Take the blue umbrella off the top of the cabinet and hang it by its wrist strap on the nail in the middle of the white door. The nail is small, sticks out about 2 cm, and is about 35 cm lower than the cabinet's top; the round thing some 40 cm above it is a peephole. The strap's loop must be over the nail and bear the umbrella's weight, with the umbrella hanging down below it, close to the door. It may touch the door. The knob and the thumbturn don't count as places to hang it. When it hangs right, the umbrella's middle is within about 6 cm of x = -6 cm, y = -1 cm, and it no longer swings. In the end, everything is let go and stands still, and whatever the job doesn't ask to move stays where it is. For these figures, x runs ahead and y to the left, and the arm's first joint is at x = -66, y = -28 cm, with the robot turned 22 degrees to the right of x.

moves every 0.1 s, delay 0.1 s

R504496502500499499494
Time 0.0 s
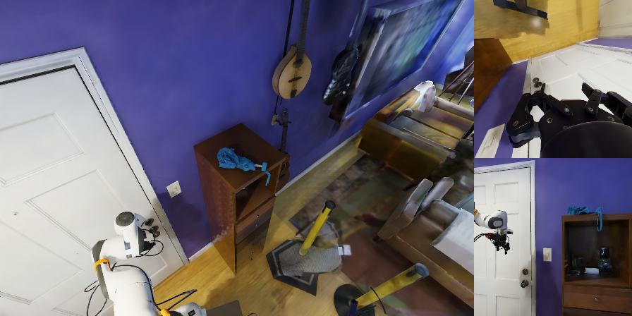C546 R361780359470595509413476457087e444698253

R508493503501499499494
R520481508502497496495
R532470513504495494500
R545456518505493492500
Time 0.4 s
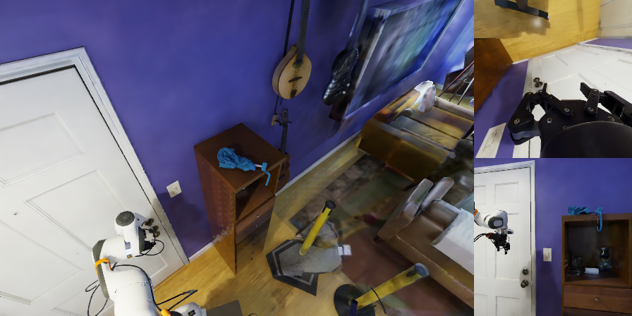C546 R363779360471595509413478456080e445698252

R553447521506492491500
R557442522506492490500
R557442522506492490500
R557443522506491489500
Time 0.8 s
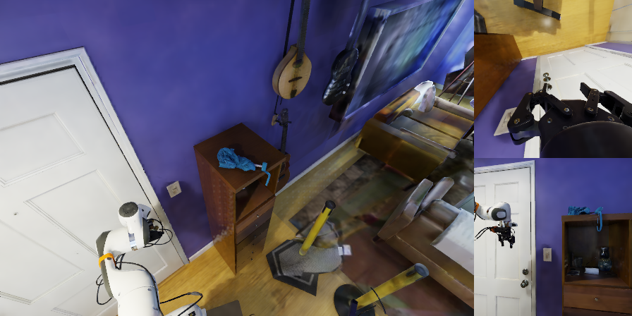C546 R377766366478597513415487449080e446699250

R556444522506491489500
R556444522506491489500
R556444523506491489500
R556444523506491489500
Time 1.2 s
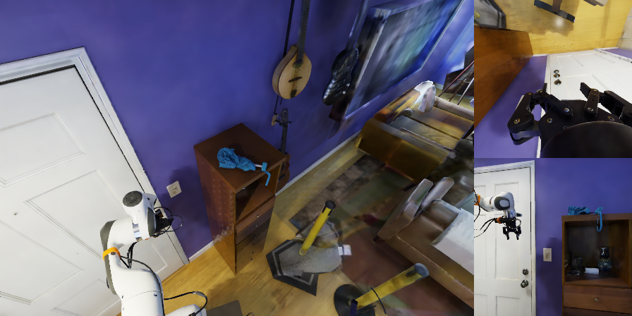C546 R393751372485597519418499442080e447699249

R556444523505491488500
R556445524505491488500
R556445526505492488500
R556445528504492488500
